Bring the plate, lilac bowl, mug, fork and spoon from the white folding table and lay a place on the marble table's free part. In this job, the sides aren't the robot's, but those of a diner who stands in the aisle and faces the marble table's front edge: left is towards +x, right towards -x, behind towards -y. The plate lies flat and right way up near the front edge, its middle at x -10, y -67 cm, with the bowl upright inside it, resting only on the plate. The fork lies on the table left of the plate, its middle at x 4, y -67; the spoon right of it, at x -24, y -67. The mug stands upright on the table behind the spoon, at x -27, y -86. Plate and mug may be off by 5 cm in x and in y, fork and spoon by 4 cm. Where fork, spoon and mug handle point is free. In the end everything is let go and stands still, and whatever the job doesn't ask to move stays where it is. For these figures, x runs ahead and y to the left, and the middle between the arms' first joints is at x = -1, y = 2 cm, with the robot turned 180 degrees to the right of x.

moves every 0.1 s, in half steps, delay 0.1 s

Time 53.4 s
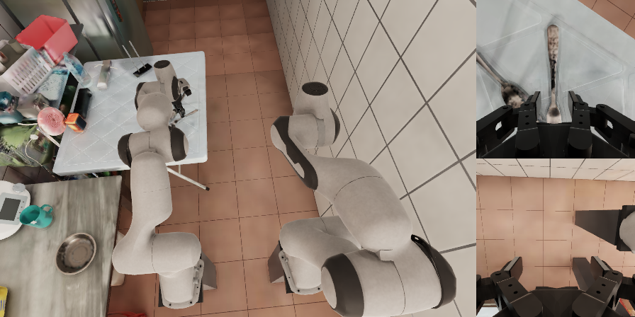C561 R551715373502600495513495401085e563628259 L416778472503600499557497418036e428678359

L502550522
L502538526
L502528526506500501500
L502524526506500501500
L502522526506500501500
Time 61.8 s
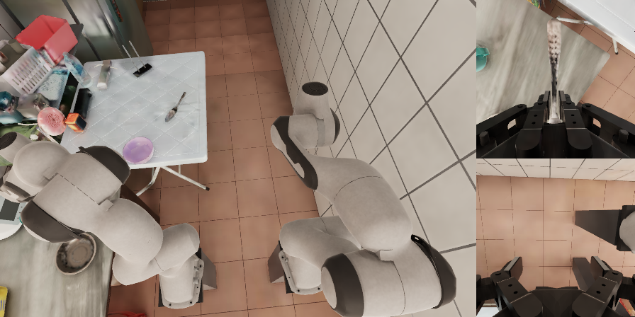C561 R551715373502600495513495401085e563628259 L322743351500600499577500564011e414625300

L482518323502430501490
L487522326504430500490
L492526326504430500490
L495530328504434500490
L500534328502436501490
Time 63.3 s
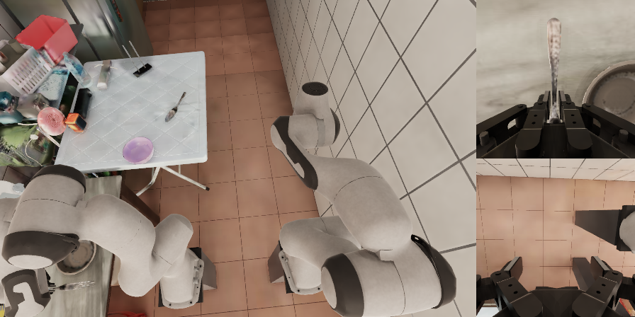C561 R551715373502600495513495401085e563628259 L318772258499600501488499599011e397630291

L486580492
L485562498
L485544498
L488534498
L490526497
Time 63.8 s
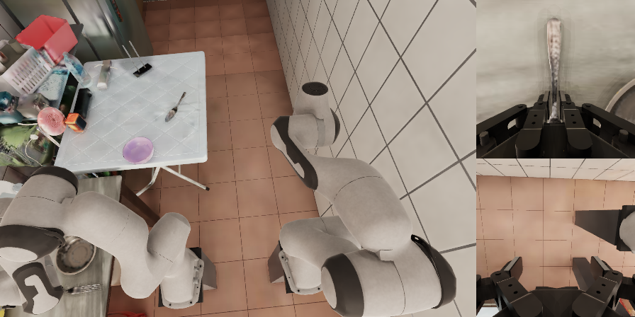C561 R551715373502600495513495401085e563628259 L318784257501600499488501599011e386637295

L490522497
L491518500
L493516501
L493514501
L493512501
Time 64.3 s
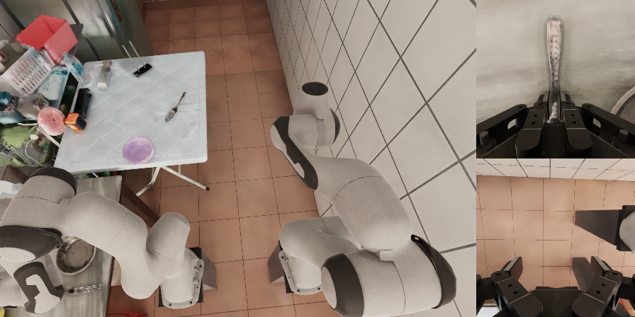C561 R551715373502600495513495401085e563628259 L317786257501600499488501599011e384639295

L494512499
L494510499
L497510498
L498508499
L497504501
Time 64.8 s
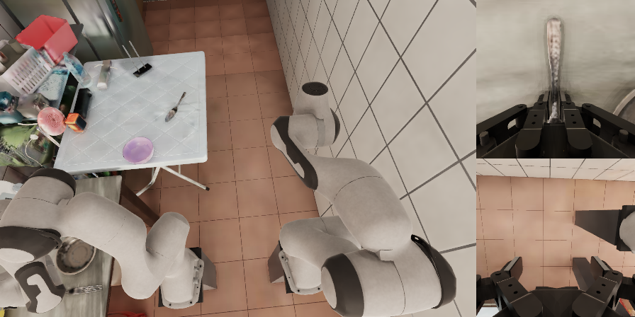C561 R551715373502600495513495401085e563628259 L317787256500600500489500599011e384639294

hold
hold
hold
hold
hold
L502500501498500499516
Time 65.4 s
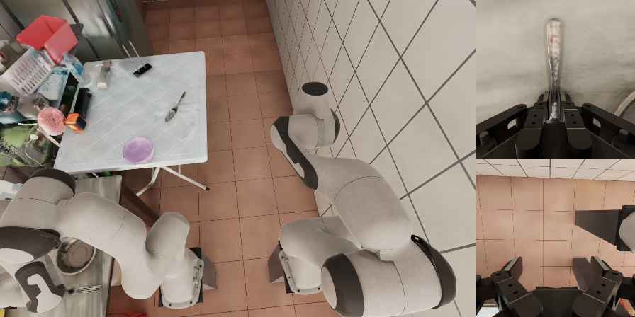C561 R551715373502600495513495401085e563628259 L316788257500600500490500599011e383640294

L502500501498500499516
L502500501498500499516
L502500501498500499507
hold
hold
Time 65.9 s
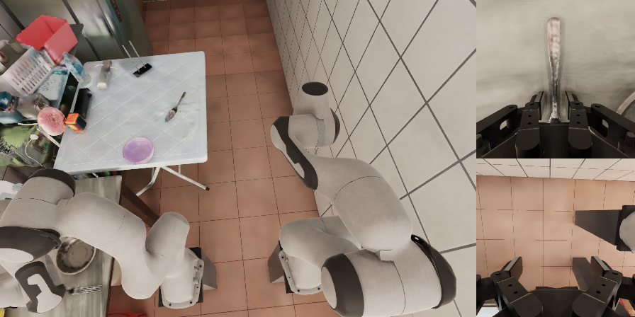C561 R551715373502600495513495401085e563628259 L316788257500600500490500599027e383640295

hold
hold
hold
L503498495
L503498495
L502474497
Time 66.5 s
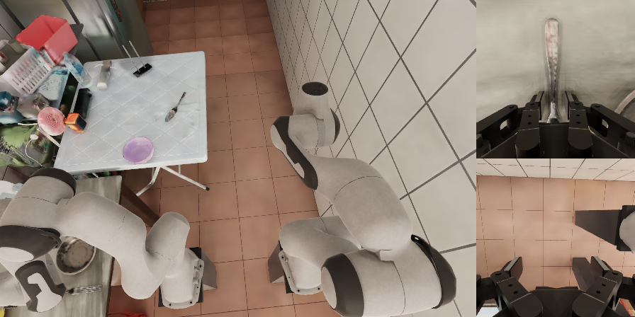C561 R551715373502600495513495401085e563628259 L316788257500600500490500600027e383640295

L502450501
L502406526502502501500
L504368555504504500500
L508354605509508500500
L515356646511512501500
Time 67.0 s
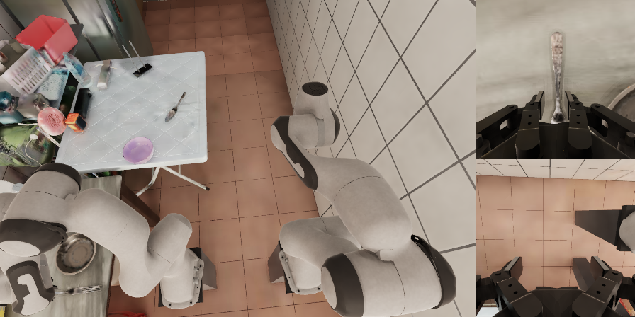C561 R551715373502600495513495401085e563628259 L313777257500600494492506599027e389636297

L524382678513518501500
L531408694513522501500
L537432697512528500500
L539446693509532500500
L539458689506538501500
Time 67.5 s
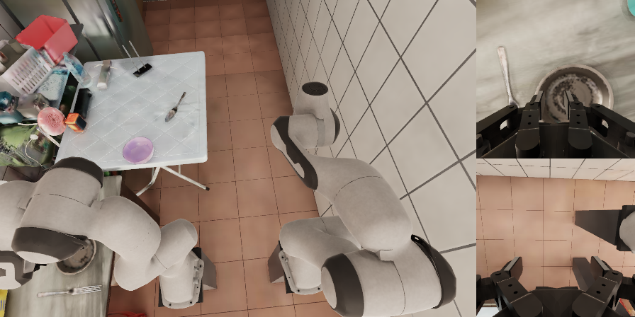C561 R551715373502600495513495401085e563628259 L312758289496600496505504600027e408625293

L540466687503544502500
L541472685503548502505
L542476684503550504505
L539480680503550504500
L536482678503552506500
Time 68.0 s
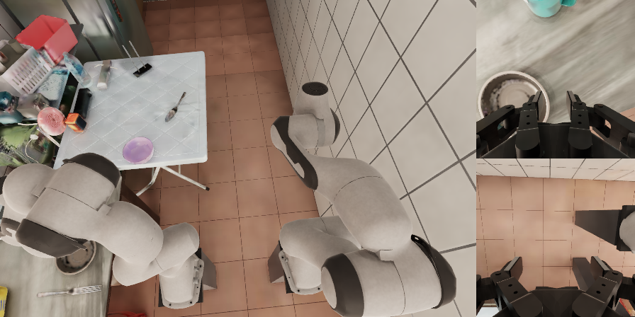C561 R551715373502600495513495401085e563628259 L318754326493600499533504594032e413624296

L536488678502554508500
L535494675502556508500
L535502675501558507500
L537508676501558507500
L540512678503556506500
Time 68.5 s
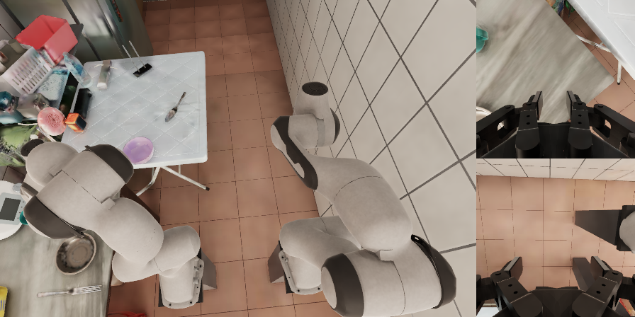C561 R551715373502600495513495401085e563628259 L327752360488599503562505579032e415625304

L545516678503556506500
L549518679504556505500
L554520679506556506500
L558520679506556506500
L561522678507556504500
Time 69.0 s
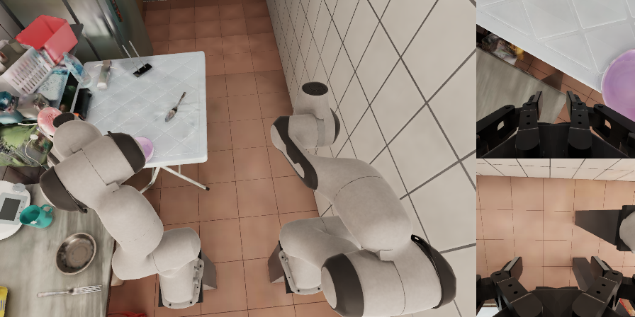C561 R551715373502600495513495401085e563628259 L339754393485598510584507554032e417630317

L566522677507558504500
L569524676507558504500
L573524673507556504500
L577526674508556502500
L582526674510556503500
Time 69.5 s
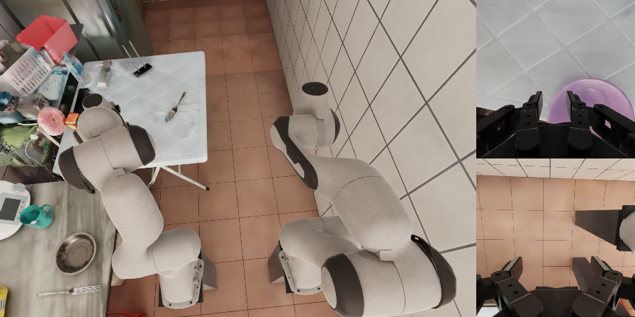C561 R551715373502600495513495401085e563628259 L355758425487598517597509522032e418638330

L584528673511556501500
L588528671509552500500
L593530669509550500500
L597530666507544499500
L603532665505540498500
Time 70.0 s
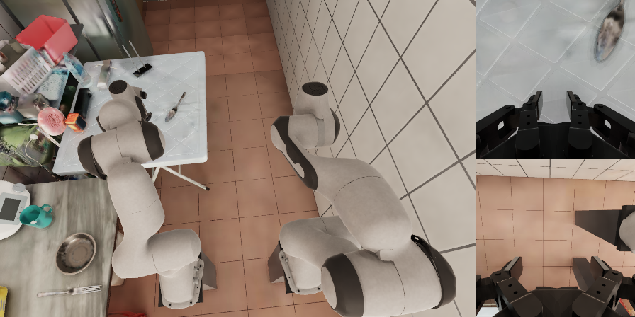C561 R551715373502600495513495401085e563628259 L375763454491596526599511491032e419650342

L605532661504536497500
L607532661504532497500
L604534654503526499500
L601534651503520499500
L582532628502514501500
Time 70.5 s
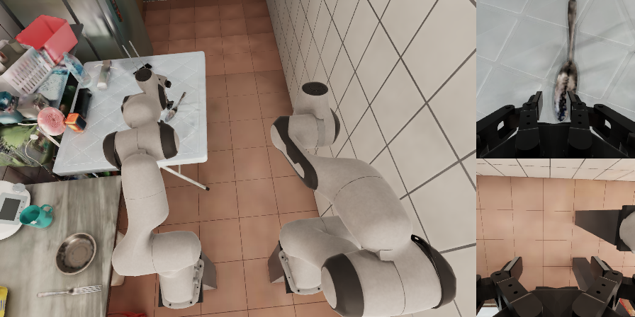C561 R551715373502600495513495401085e563628259 L398770480497595530596511473032e424667355

L564526611502506501500
L529516576
L500504550
L480496528
L473488515
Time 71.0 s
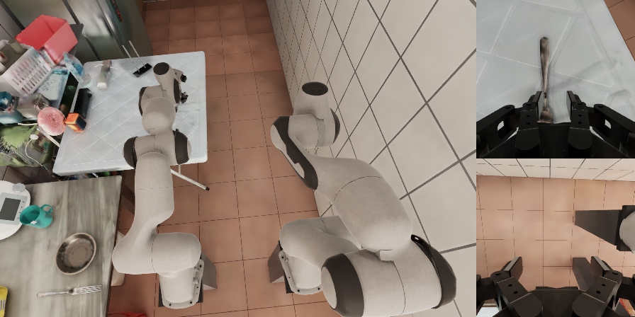C561 R551715373502600495513495401085e563628259 L412775495499595531594511468032e428686362

L475486509
L479486504
L482488504
L489494503
hold
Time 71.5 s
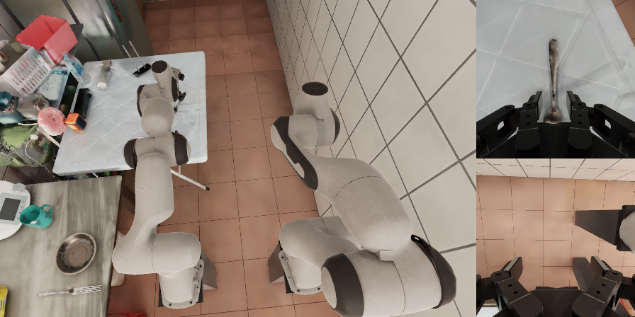C561 R551715373502600495513495401085e563628259 L408774496498595530594512469032e427690362

L504502500
L507504499
L507502499
L504498500
hold
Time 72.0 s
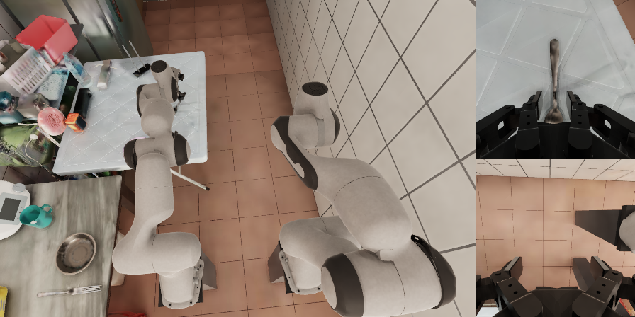C561 R551715373502600495513495401085e563628259 L409774496498595530594512469032e426691362

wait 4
L494518499500498500500
L486538501499496497500
L486552504
L489560508
L495552509
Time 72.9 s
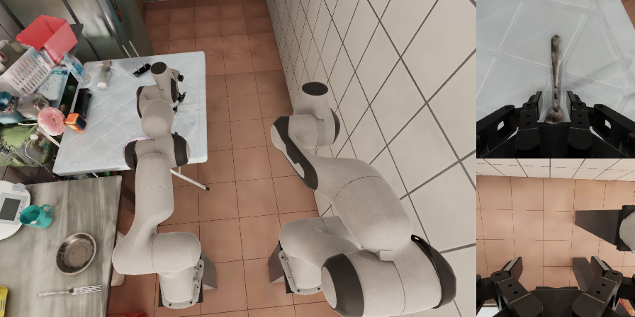C561 R551715373502600495513495401085e563628259 L407778496498596530595511470032e426693362

L500540512
L503528511
L503518511
L502514508
L502512505
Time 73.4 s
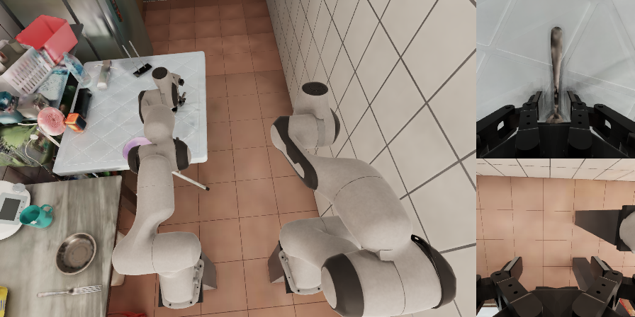C561 R551715373502600495513495401085e563628259 L407784497498596530595511471032e425701363

L503514504
L503518504
L503518504502500501494
L503520504502500501494
L503520504502500501470
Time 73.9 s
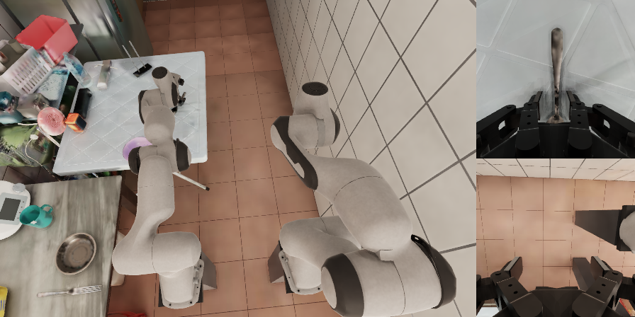C561 R551715373502600495513495401085e563628259 L407784497499596529595510471028e425703363

L501520503502500501474
L499520502502500501478
L498514499502500501487e502496501
L498514499502500501489
L498514499502500501489
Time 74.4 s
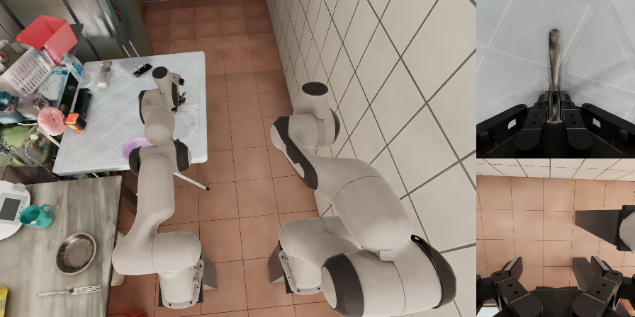C561 R551715373502600495513495401085e563628259 L407784497499596529595510471011e425704363

L498514499502500501489
L498514499
L499514497
L499514497
L500514496
L501500494
L501488494
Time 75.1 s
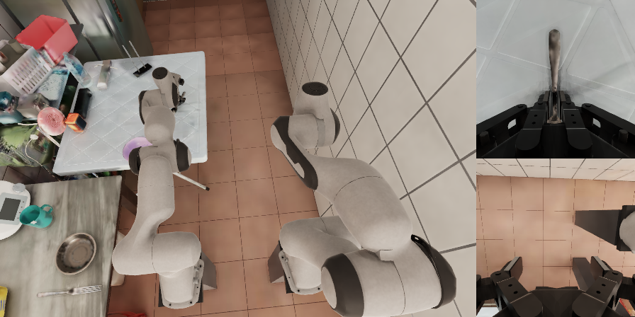C561 R551715373502600495513495401085e563628259 L407784498499595531595511471011e425703363

L501454494
L502422492
L501392494
L502370492
L504376489
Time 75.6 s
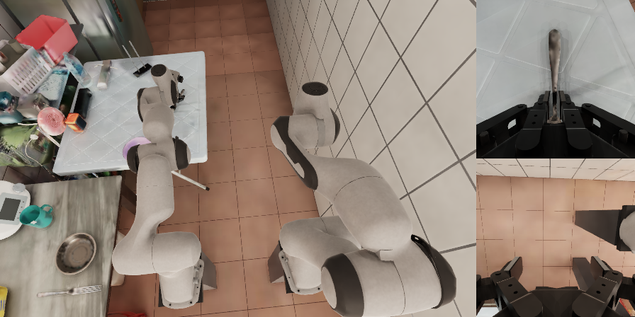C561 R551715373502600495513495401085e563628259 L406778499498595532595511472011e425699363

L505394482493500501490
L507424479493502501490
L507446479493502501490
L507464479493500501490
L506472481493500501490
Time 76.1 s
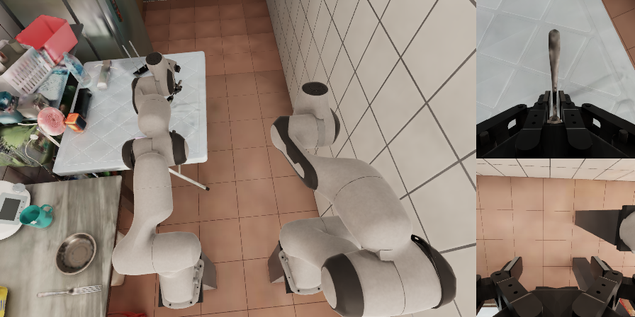C561 R551715373502600495513495401085e563628259 L406763500498594533595511472011e425689362

L505476482493500501490
L505476482493500501490
L504478484493500501490
L506476485
L506476485
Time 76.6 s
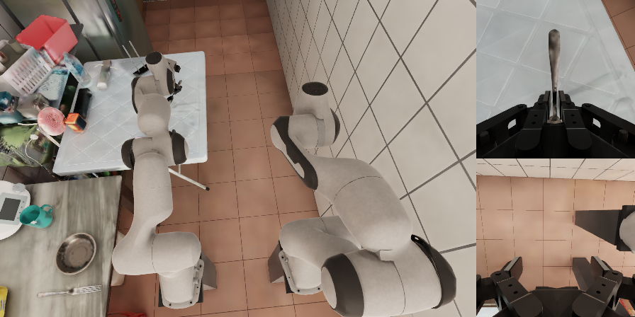C561 R551715373502600495513495401085e563628259 L406763499498595532595511472011e425688362

L506476490
L505484491
L503492495
L500502496
L499508497
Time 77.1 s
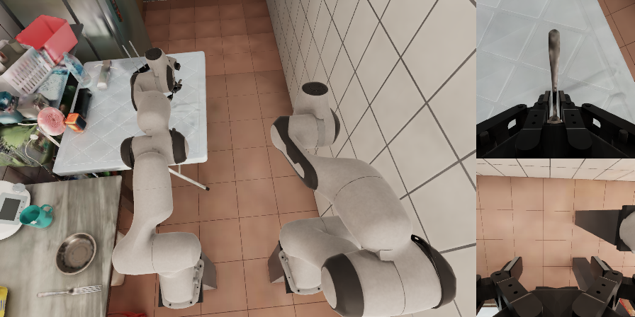C561 R551715373502600495513495401085e563628259 L407759497498595530595511471011e426685361

L500508500
L500504504
L501498507
L501496507
L501498507
L501498507
L501498507
L501498507
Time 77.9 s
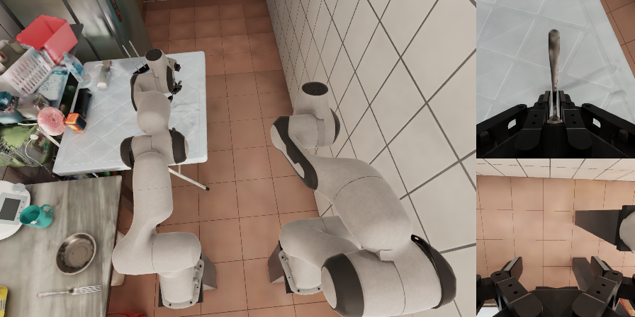C561 R551715373502600495513495401085e563628259 L407760496498596529595511472011e426684361

L502498505
L502500505
L501502503
L501502503
L501504503
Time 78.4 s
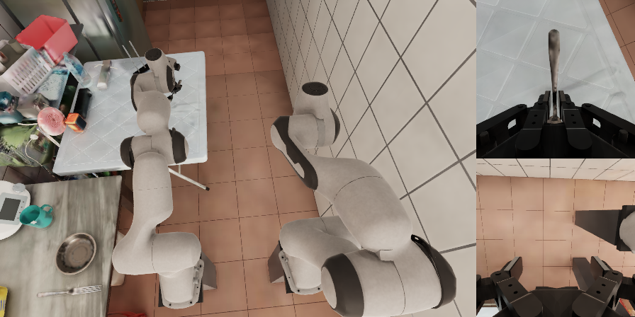C561 R551715373502600495513495401085e563628259 L407759497498595530595511472011e426684361

L501504503
L501504503
L490502481
L479498459
L464498425500504500490
L451490390498508499490
L440484352496514500490
L437478321494518499490
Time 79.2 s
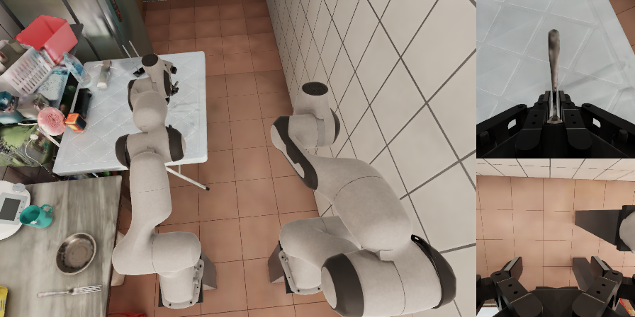C561 R551715373502600495513495401085e563628259 L401761493497594533595513472011e424676358

L439478297492526498490
L443484278492532498490
L446490268492538498490
L449490268494544499490
L452488274496548500490
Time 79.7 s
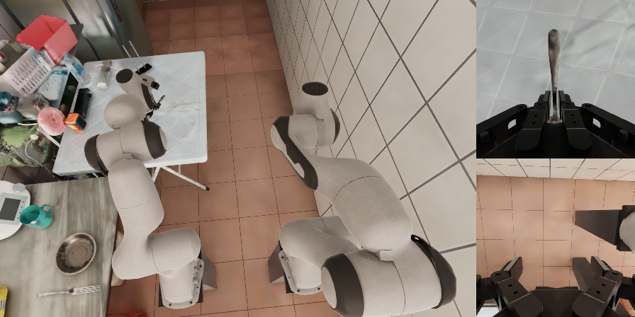C561 R551715373502600495513495401085e563628259 L384759466502595532591512459011e417653345

L453488281497550501490
L453488288499550502490
L454490296501550503490
L454492300501550503490
L454494303501550503490
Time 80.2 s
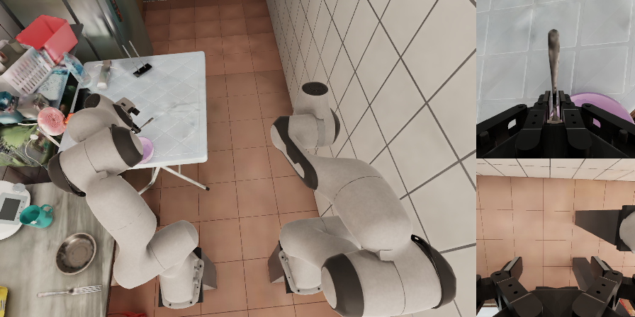C561 R551715373502600495513495401085e563628259 L369760432510595529577511437011e408639327

L453496304501552503490
L456496304499552502490
L457498306500552500490
L456498308500552500490
L457502311500554500490
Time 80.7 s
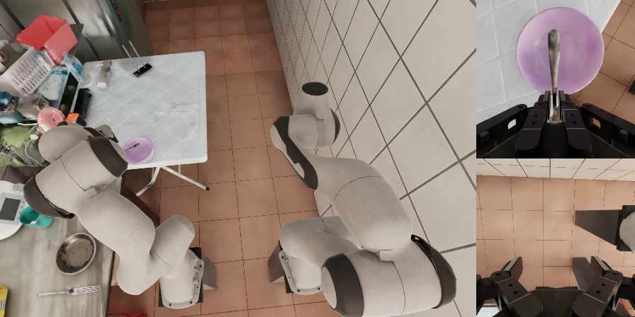C561 R551715373502600495513495401085e563628259 L353762399516595526556513418011e405632313

L455504314498554499490
L454508316499552497490
L453510318499552497490
L453516318498548499490
L450520319498546499490
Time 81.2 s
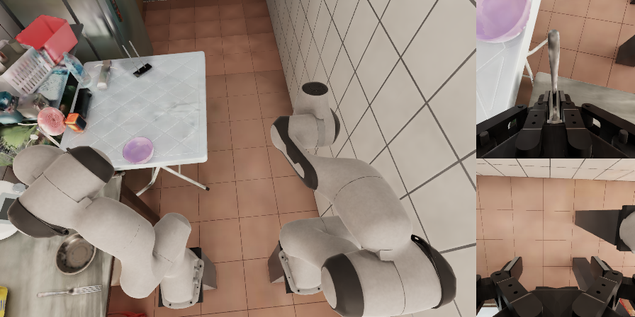C561 R551715373502600495513495401085e563628259 L339765367522595522532514406011e401630303

L451532321498540499490
L450542328497534498490
L459560351497526498490
L466572376496522495490
L482576421496518495490
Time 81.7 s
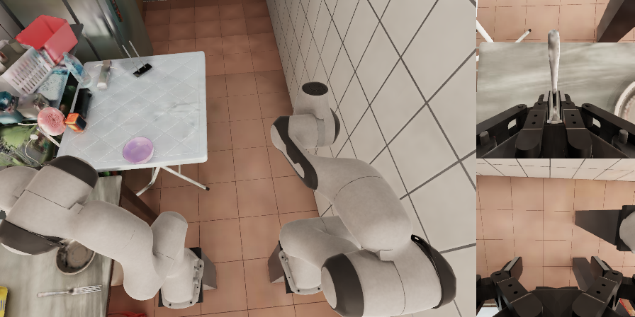C561 R551715373502600495513495401085e563628259 L326771335524595519516515402011e395632297

L491578458497514496490
L499568486497512498490
L504556497498512499490
L504542500498510499490
L504530500500510500490
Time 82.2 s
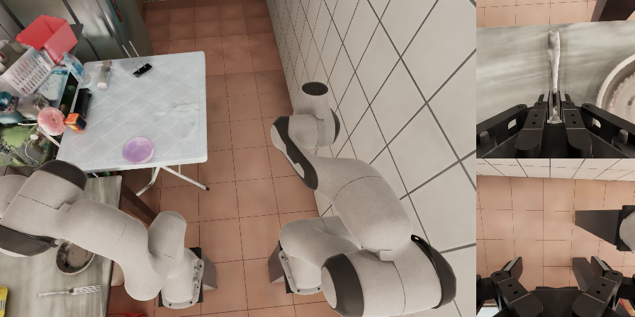C561 R551715373502600495513495401085e563628259 L324783328527595517513513402011e387638297

L504520500500508500490
L504516500500508500490
L506510501500508500490
L507508499500508500490
L507506499500508500490
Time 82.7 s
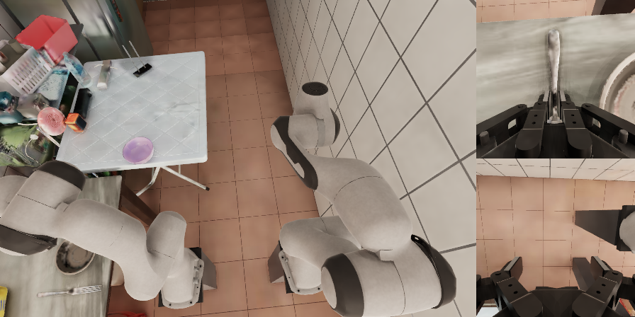C561 R551715373502600495513495401085e563628259 L323786328527595516512513402011e385639298

L507504499500508500490
L507504499500508500490
L507504499
L506504497
L505502496
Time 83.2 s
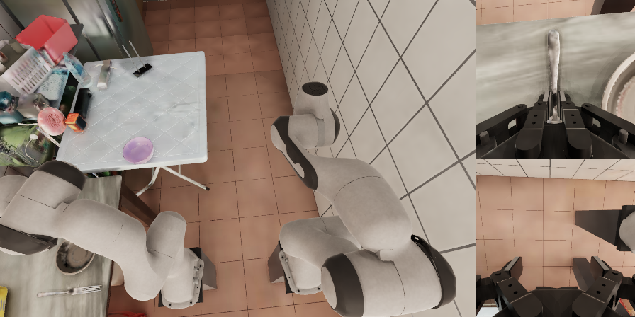C561 R551715373502600495513495401085e563628259 L324786328527595516510514401011e384640298

L503502495
L503500495
L502500497
L504500497
L504500497
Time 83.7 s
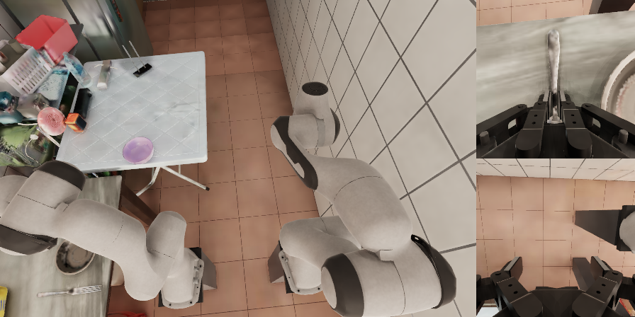C561 R551715373502600495513495401085e563628259 L324786328527595515509513401011e384640298

L504500497
hold
hold
L503500499500498500516
L503500499500498500516
L503500499500498500516
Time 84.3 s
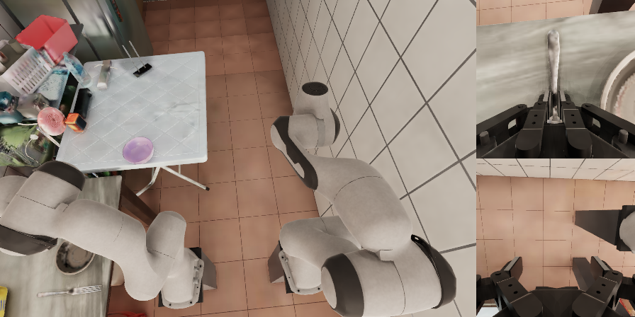C561 R551715373502600495513495401085e563628259 L324786328527595515509513401015e384640298

L503500499500498500508
hold
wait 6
L502474501
L502450501
L517422528499506502500
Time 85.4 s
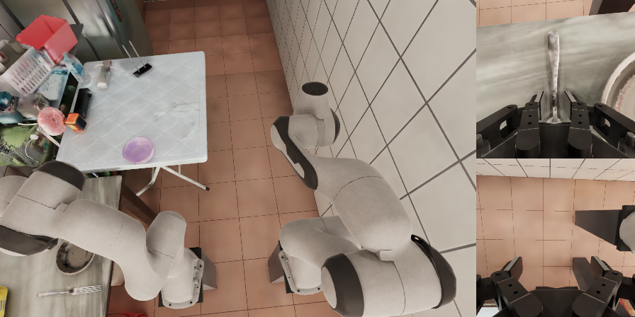C561 R551715373502600495513495401085e563628259 L324786328527595515509513401027e385639298

L532396557497514501500
L560392598494534503500
L583396631489550508500
L599414651488570514500
L606430655486584517500
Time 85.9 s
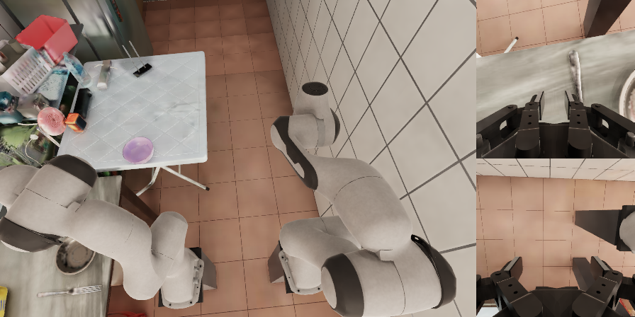C561 R551715373502600495513495401085e563628259 L331772341525596510493512401027e395633299

L609444650487592520506
L606452642487596523506
L605458636489596524505
L602462637494598524500
L602466637498600524500
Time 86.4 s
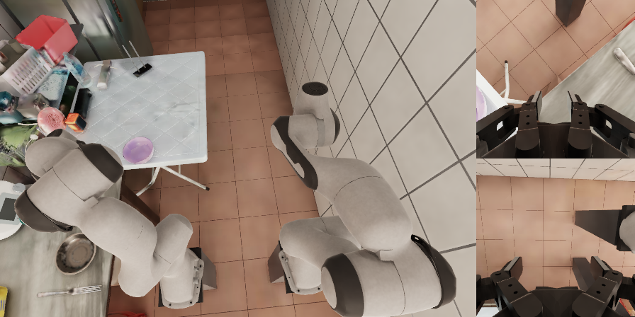C561 R551715373502600495513495401085e563628259 L352764370512599492439501420034e407629306

L598468640502600526500
L600474641507598524500
L601478643508596523500
L601486639508580518500
L599494638506564515500
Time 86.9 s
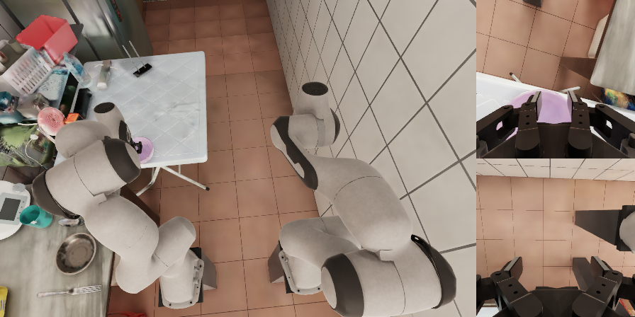C561 R551715373502600495513495401085e563628259 L374760396492599493406490467034e415628312

L580504620504542509500
L561514605502526505500
L528516573501514503500
L505514549499506502500
L491510532
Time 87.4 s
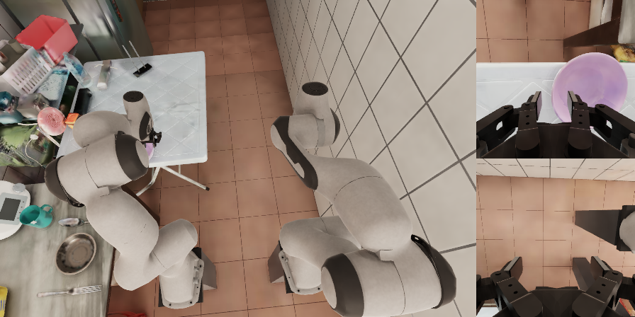C561 R551715373502600495513495401085e563628259 L389760412486599499402486489034e417630317

L488504525
L488502521
L489500519
L491502516
L494502510
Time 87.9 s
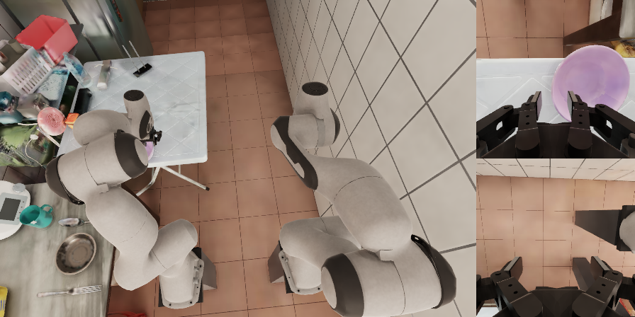C561 R551715373502600495513495401085e563628259 L389760414486599499401486490034e416631319

L498502503
hold
hold
L504498497
L502498497
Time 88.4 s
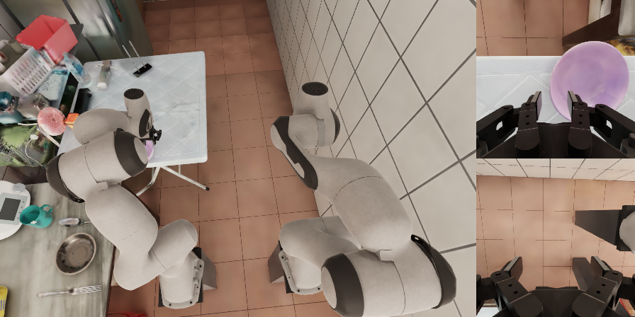C561 R551715373502600495513495401085e563628259 L388761416486599498402486490034e415633321

hold
L499498497
L499498497
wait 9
L505518496
L510538494
L508562493
L504580497
L500580504
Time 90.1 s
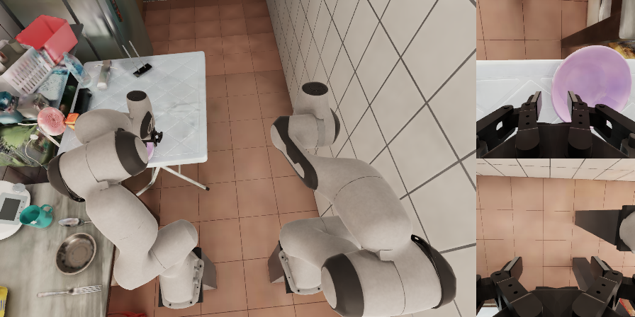C561 R551715373502600495513495401085e563628259 L389764414484599497402484490034e415633322

L497572510
L496556511
L497542514
L497530517
L499524518
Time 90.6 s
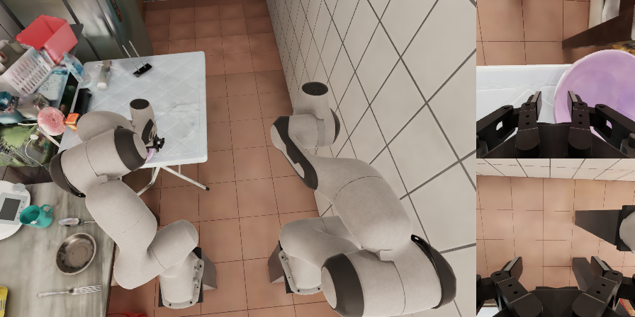C561 R551715373502600495513495401085e563628259 L388773412485599496402484491034e412636326

L499522518505500498496
L499520518
L499520518504500497488
L499520518504500497491
L499518518504500497473
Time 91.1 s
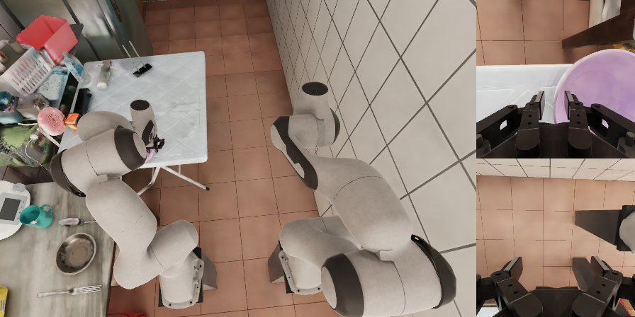C561 R551715373502600495513495401085e563628259 L388774412485599497402484491024e412637326

L499518518504500497479
L499516518504500497483
L498516515503500499492
L501516510503500499495
L502516508501500498495
